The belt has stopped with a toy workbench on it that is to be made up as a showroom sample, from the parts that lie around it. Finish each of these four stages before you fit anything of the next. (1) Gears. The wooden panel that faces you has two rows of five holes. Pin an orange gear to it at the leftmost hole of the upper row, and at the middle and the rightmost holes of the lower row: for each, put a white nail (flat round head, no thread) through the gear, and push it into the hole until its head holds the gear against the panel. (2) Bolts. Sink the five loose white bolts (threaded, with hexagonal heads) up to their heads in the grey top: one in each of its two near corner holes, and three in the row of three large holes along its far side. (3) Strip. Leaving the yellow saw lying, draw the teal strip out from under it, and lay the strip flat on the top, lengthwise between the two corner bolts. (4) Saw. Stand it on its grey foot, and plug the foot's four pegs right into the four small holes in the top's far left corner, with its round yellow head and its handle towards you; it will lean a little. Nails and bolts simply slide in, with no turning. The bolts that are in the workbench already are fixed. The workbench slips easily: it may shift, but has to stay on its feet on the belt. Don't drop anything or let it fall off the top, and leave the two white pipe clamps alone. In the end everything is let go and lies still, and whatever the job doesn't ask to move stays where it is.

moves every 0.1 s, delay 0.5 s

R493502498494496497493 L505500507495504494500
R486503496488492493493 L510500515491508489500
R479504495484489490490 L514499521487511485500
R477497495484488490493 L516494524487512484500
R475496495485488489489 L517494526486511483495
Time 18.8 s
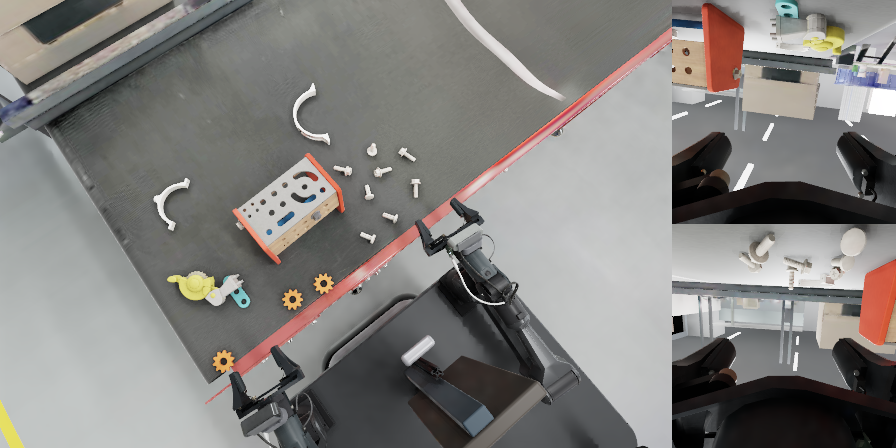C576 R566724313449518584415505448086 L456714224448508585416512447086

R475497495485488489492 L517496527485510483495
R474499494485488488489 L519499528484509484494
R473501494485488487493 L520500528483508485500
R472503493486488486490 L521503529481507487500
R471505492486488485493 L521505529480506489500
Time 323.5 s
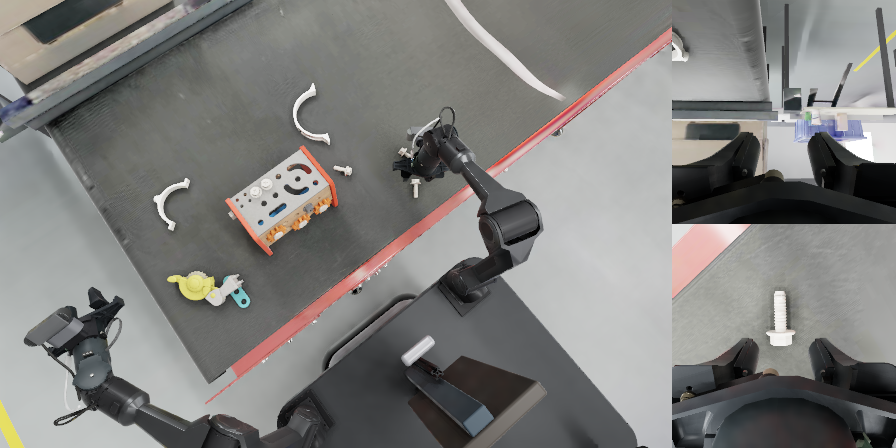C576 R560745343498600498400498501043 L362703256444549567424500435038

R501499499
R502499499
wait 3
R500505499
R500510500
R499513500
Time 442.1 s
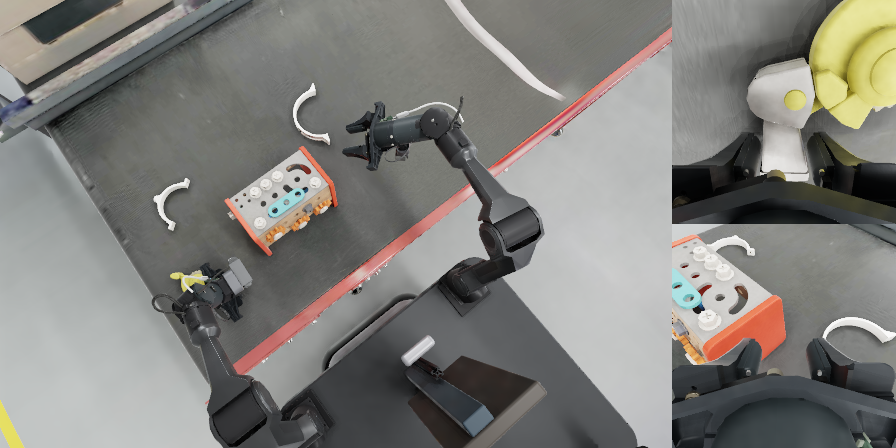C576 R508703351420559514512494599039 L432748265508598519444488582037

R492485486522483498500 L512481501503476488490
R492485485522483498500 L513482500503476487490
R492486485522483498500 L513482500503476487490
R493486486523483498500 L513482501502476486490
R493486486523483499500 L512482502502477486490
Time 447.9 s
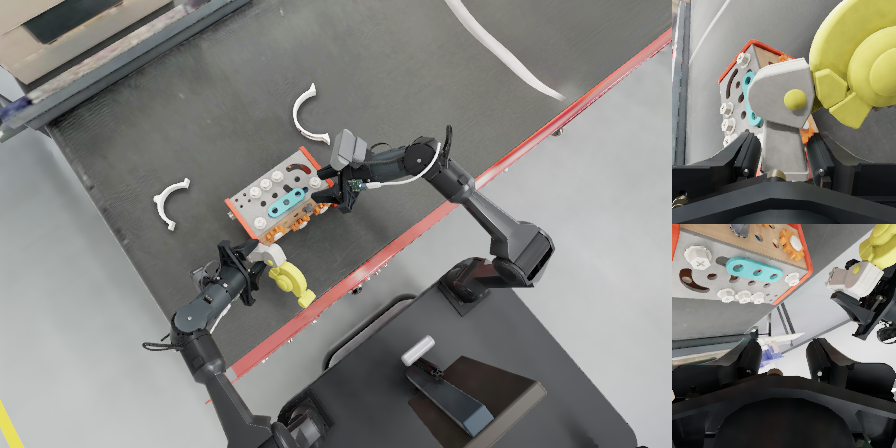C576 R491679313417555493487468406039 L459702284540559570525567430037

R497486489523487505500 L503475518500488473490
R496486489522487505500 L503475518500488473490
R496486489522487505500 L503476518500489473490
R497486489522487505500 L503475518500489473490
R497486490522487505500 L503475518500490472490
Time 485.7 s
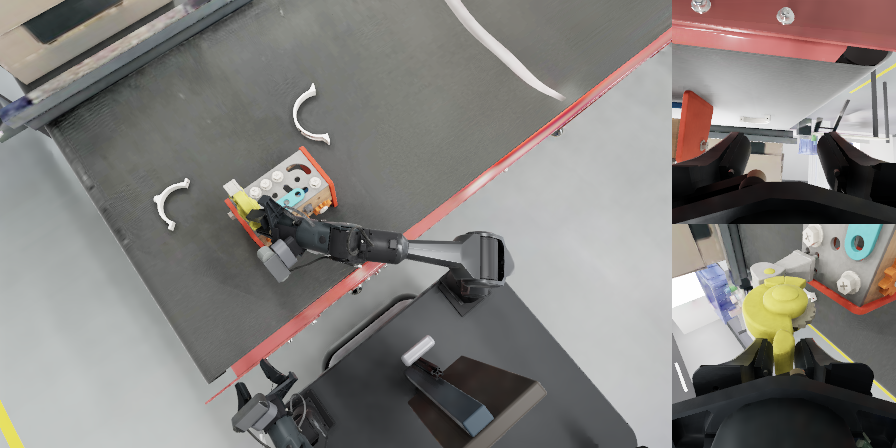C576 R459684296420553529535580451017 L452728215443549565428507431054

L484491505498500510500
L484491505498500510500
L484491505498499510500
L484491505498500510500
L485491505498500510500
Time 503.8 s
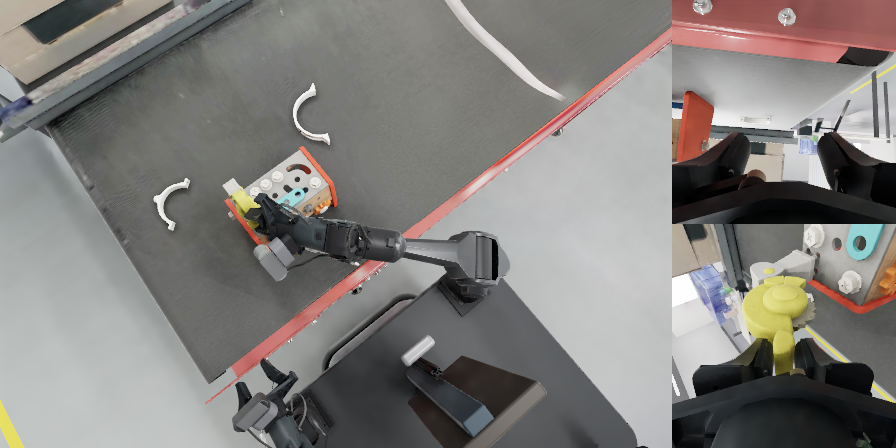C576 R459682296422555528538578451017 L453728215443549565428507431054

R500488500503499503490 L484491504498499510500
R500488500502499503490 L483491504498499510500
R500488500502499503490 L483491504498499510500
R500488500503499503490 L483490504498499510500
R500489500502499503490 L483490504498499510500
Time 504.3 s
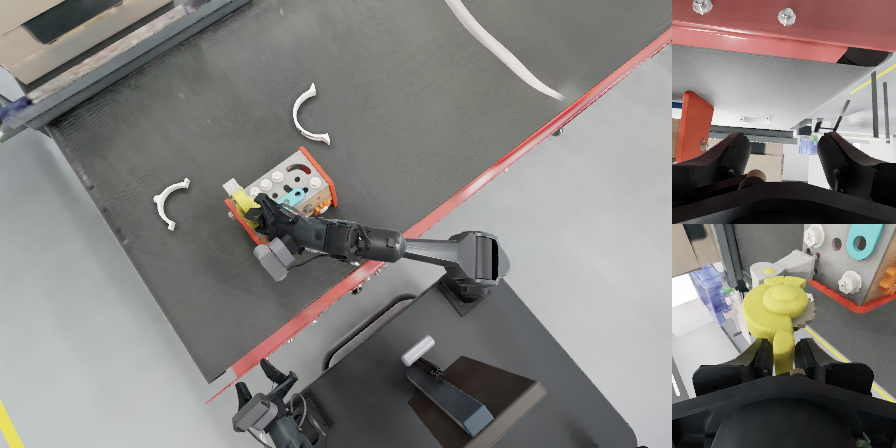C576 R459682296422555528538578451017 L453728215443549566428507431054

R500490500502499502490 L482491503498498510500
R500489500502499502490 L482491503498498510500
R500489500503499503490 L482490503498499510500
R500490500502499503490 L482491503498499510500
R500491500502499503490 L483491504498499510500
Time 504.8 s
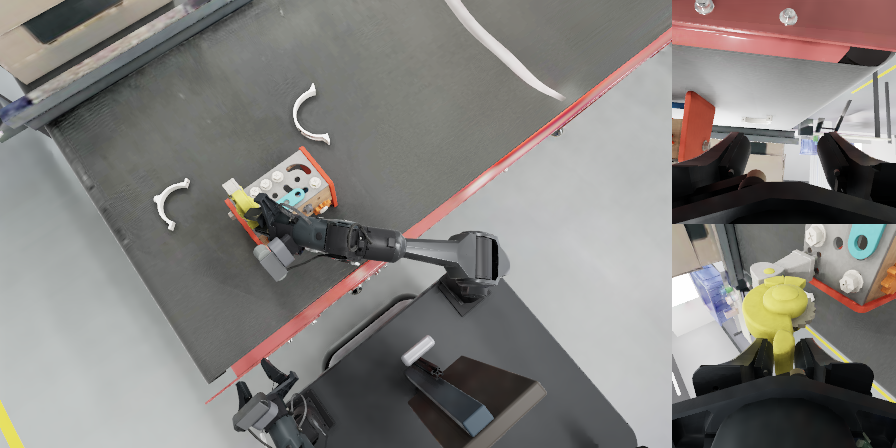C576 R458682296421555528538579451017 L453728215443549566427507432054

R500491500502499503490 L483490504498499510500
R500490500502499503490 L484490505498499510500
R500491500502499503490 L484490505498499510500
R500491500502499503490 L484491505498499510500
R500490500502499503490 L484491505498499510500
R500491500502499503490 L484490505498499510500
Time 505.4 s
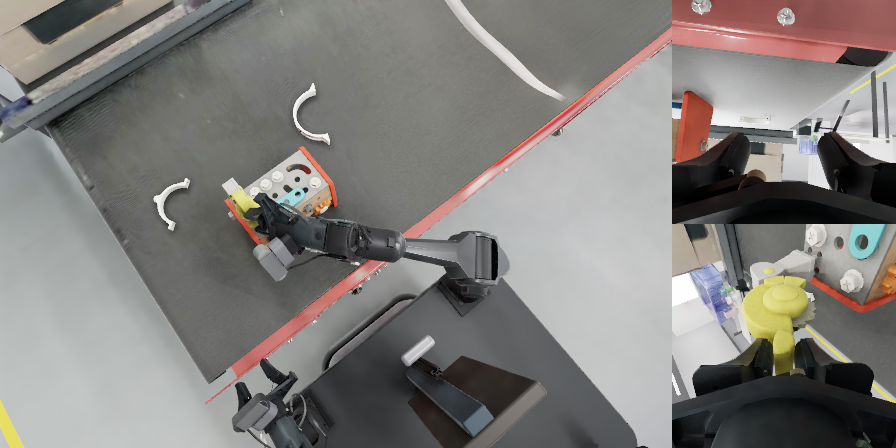C576 R458682296421555528538579451017 L452728215443549565428507431054

R500490500502499503490 L484490504498499510500
R500491500502499503490 L483491504498499510500
R500491500502499503490 L483490504498499510500
R500491500502499503490 L483490504498499510500
R500491500502499503490 L483491504498499510500
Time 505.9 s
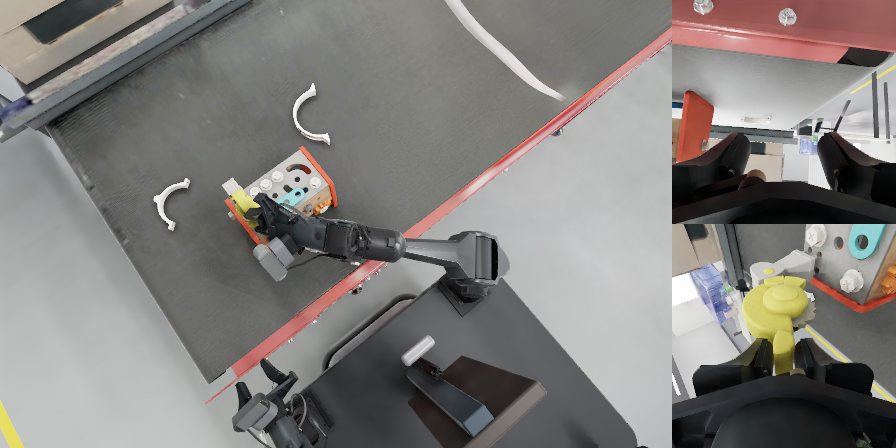C576 R458682296421555528538579451017 L453728215443549566428507431054

R500492500502499503490 L483491504498499510500
R500492500502499502490 L483490504498499510500
R501493500 L483491504498499510500
R501493500 L483490504498499510500
R501493501 L483490504498499510500
R501493501 L483490504498499510500
R501493501 L483490504498499510500
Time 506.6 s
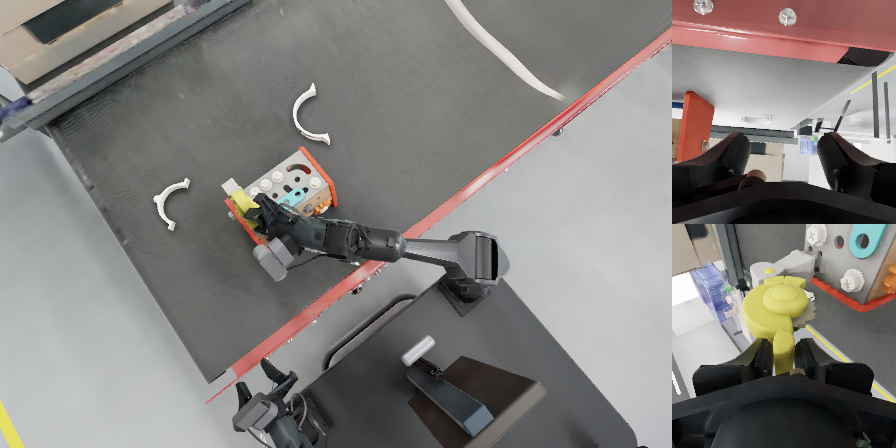C576 R458682296421555528538579451017 L453728215443549566428507431054

R501493501 L484490505498500510500
R501493501 L484491505497500511500
R501493501 L484490505497500511500
R501493500 L484490505498499510500
R501494500 L484490505498499510500
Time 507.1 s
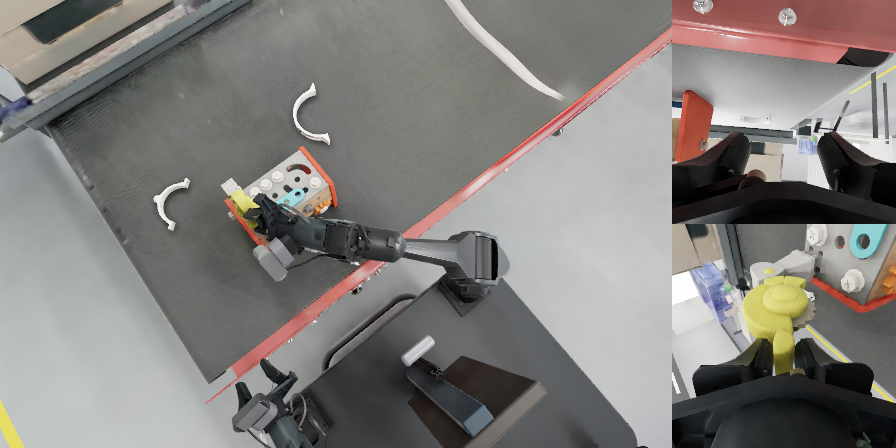C576 R458682296421555528538579452017 L453728215443549565428508431054

R501494500 L484490505498499510500
R501494500 L484490504498499510500
R501494500 L483491504498499510500
R501495501 L483491504498499510500
R500495500 L483491504498499510500
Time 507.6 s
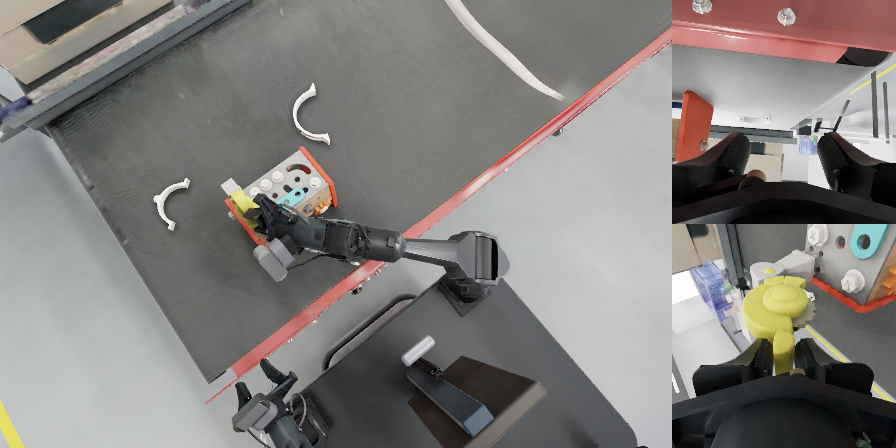C576 R458682296421555528538579452017 L453728215443549566428507431054

R500496500 L483491504498499510500
R500497501 L483490504498499510500
R500497501 L483490504498499510500
R500497500 L483490504498499510500
R500497500 L484491505498499510500
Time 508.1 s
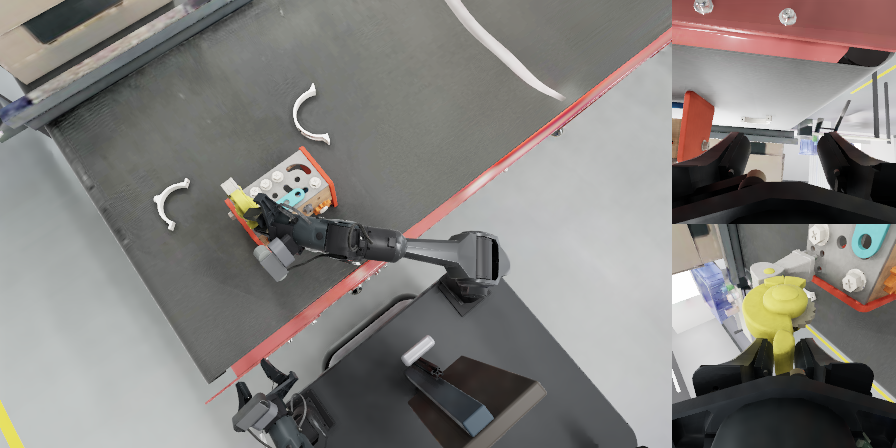C576 R458681296421554528538579452017 L453728215443549566427507432054

R500497501 L484490505498500510500
R500497501 L484490505497500511500
R500497501 L484491505498500510500
R500497501 L484490505497500511500
R500497500 L484490505498499510500
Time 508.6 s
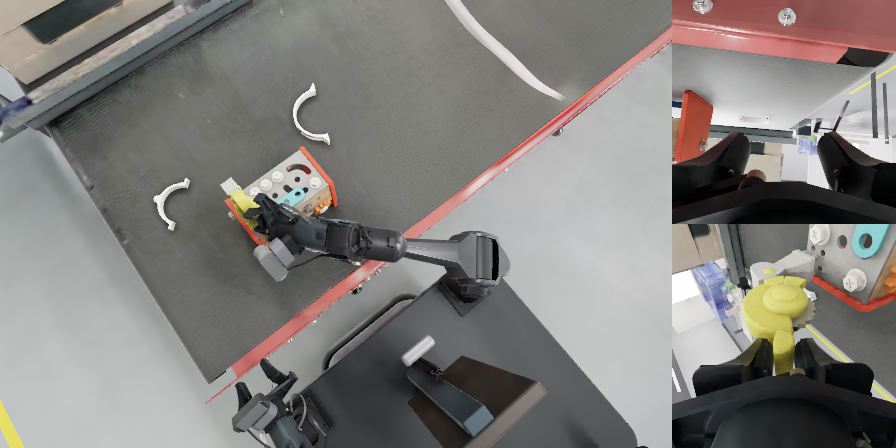C576 R458681296421554528538579452017 L453728215443549565428508431054

R500497500 L484491505498499510500
R500497501 L483490504498499511500
R500497500 L484490504498499510500
R500498500 L483490504498499510500
L483491504498499510500
L484491504498499510500
R504502500500501504490 L483490504498499510500
R507505500500501506490 L483490504498499510500
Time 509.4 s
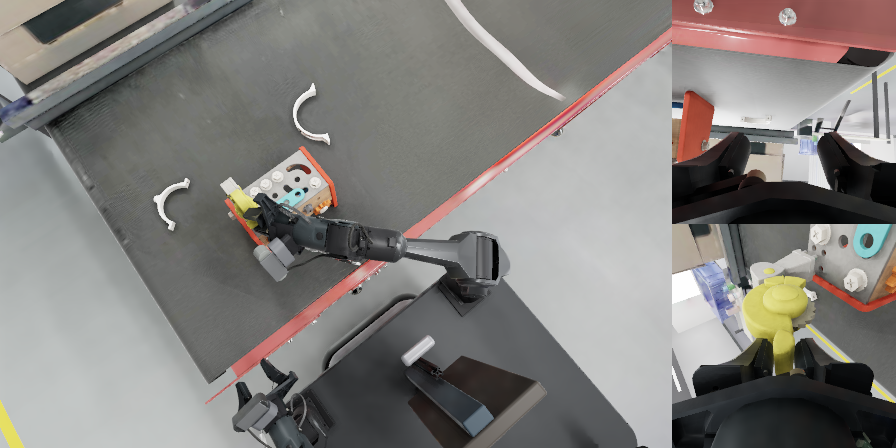C576 R458681296420554528537580453017 L453728215443549566428507431054

R509508499500501508490 L483490504498499510500
R508509499500501507490 L483490504498499510500
R506508499499500506490 L483490504498499510500
R505508498499500505490 L484490505498499510500
R505508499499500505490 L484490505498500510500
R505509500499501505490 L484490505497500511500
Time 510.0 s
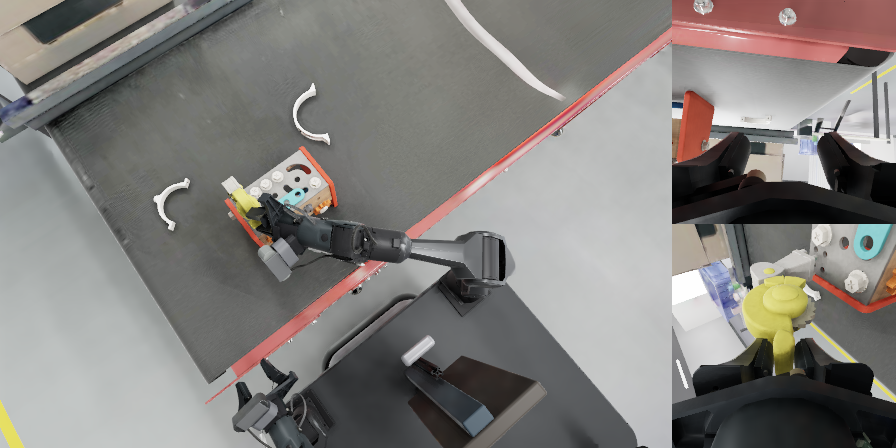C576 R460681296418550529534582453017 L453728215443549566428508431054

R504509500499501504490 L484490505498500510500
R502507500 L484491505497500511500
R501505500 L484490505498499510500
R500505500 L484490505498499510500
R500506500 L483491504498499510500
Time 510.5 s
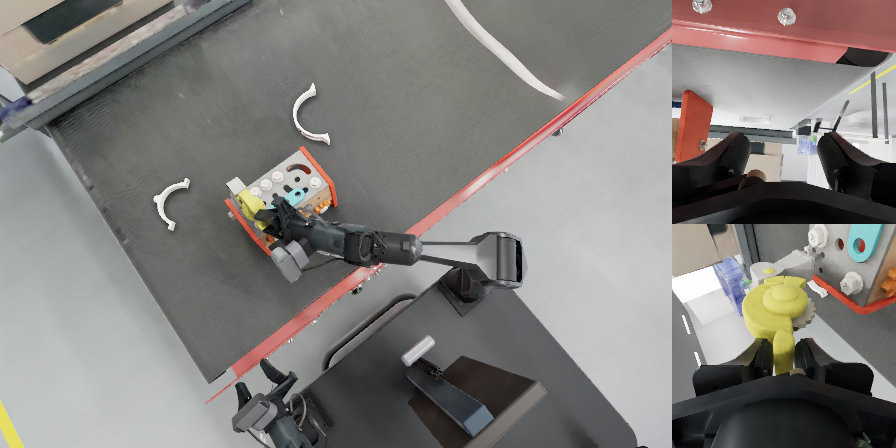C576 R463683296414543529526584453017 L453728215443549565428508431054

R500506500 L483490504498499510500
R500507500 L483490504498499510500
R500506501 L483491504498499510500
R500507500 L483490504498499510500
R500507500 L483490504498499510500
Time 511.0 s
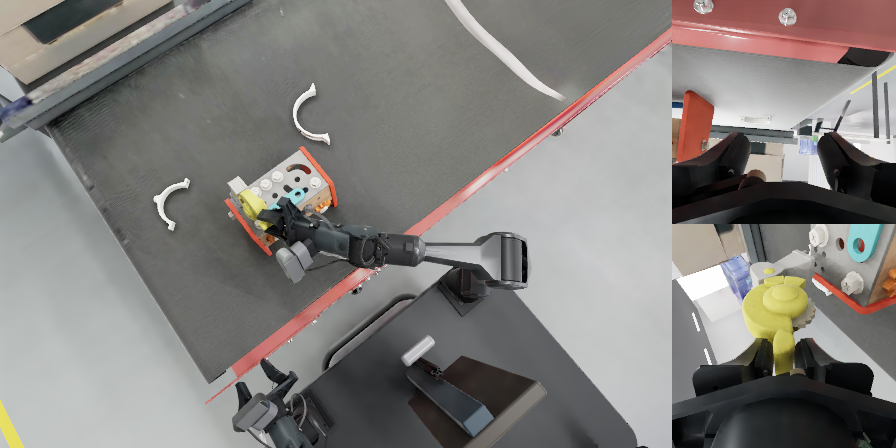C576 R464683296413539530522585453017 L453728215443549566428508431054

R500506501 L484490505498500510500
R500506501 L484491505497500511500
R500506500 L484491505497500511500
R500506500 L484490505498500510500
R500506500 L484490505498499510500
